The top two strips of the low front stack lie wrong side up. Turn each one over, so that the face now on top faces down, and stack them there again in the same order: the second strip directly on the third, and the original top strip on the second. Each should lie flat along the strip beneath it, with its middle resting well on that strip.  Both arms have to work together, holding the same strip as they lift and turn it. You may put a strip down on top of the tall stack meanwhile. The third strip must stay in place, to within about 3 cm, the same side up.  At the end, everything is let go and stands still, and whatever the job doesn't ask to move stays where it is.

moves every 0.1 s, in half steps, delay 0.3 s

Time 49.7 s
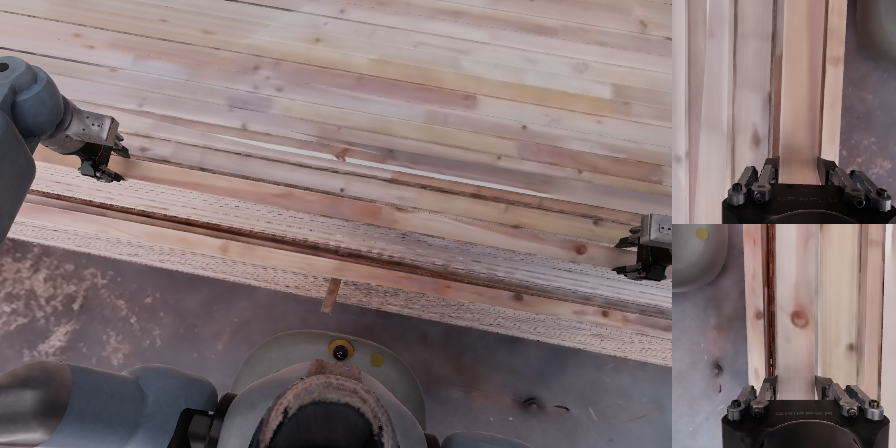C575 R627714288501600507519493598040e598604204 L400713331503600507482507402039e402601244

R500498508 L500500508
R502498508 L500500508
R502500508 L500502508
R502500508 L500502508
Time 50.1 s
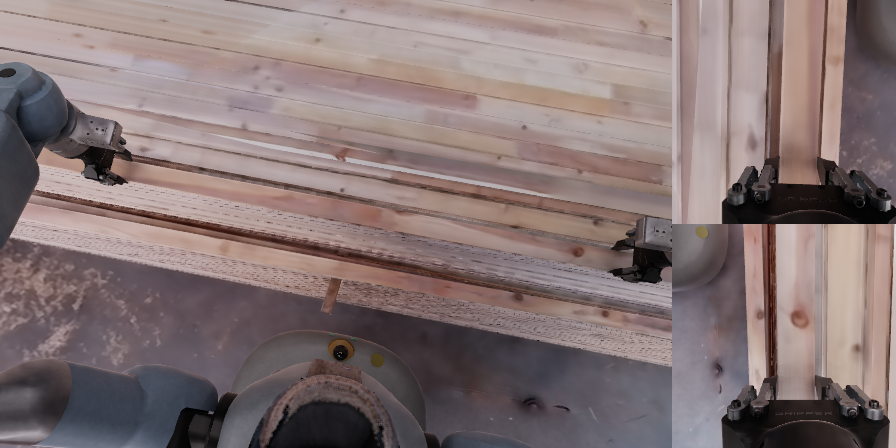C575 R627716287501600507519493598040e600605204 L400716331502600507482507402039e401601245

R502500508 L500500508
R502500508 L500500508
R502498508 L500498510
R502498508 L500498510e489506498
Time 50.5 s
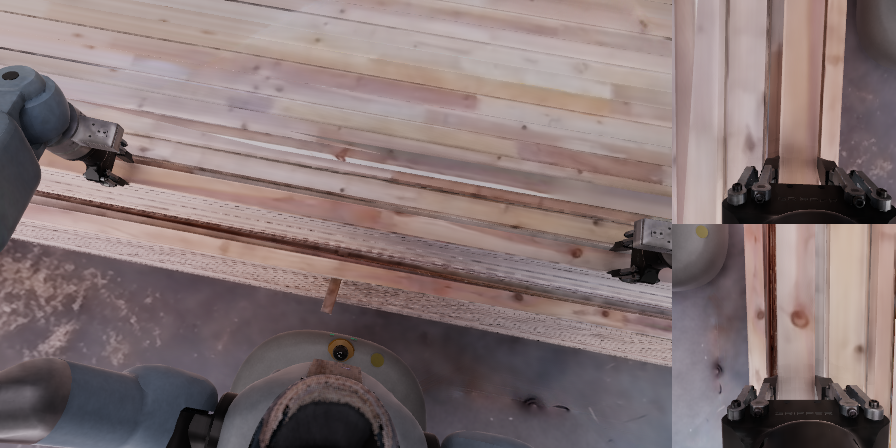C575 R627717287501600507519493598040e600605204 L400717331502600507482507402039e401602245

R502498508 L500498510e489506498
R502498508 L500498510
R502498508 L500498510
R502498508 L500498510
R502498508 L500498510
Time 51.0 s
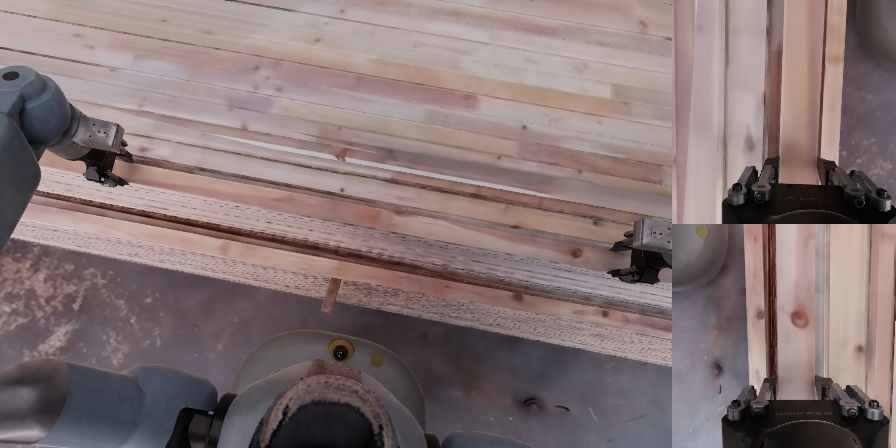C575 R627717287501600507519493598040e600605204 L400717331502600507482507402039e400602245

R502498508 L500498510
R502492508 L500492510
R502484508 L500484510
R502486508 L500486508
R502488510 L500488512
R502494512 L500494512
R502498512 L500498512
R502498510 L502500510
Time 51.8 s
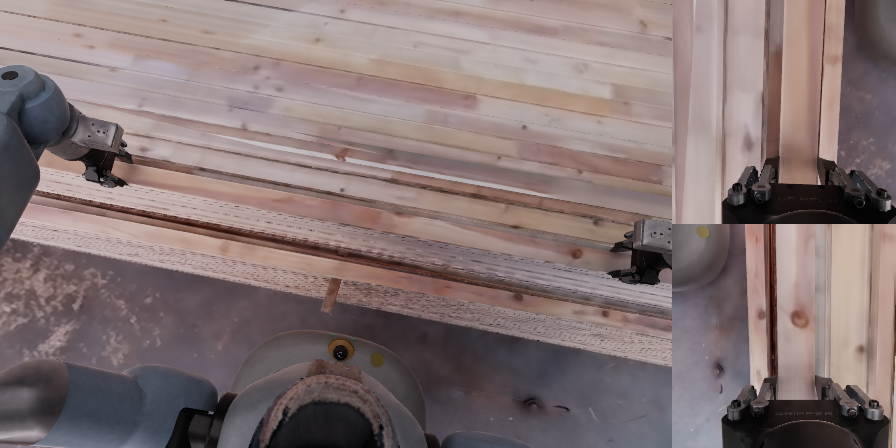C575 R627717287501600506519494598040e600605204 L400717330502600506482507402039e400602244

R502498508 L502500510
R502498508 L500498510
R502498508 L500498510
R502498508 L500498510
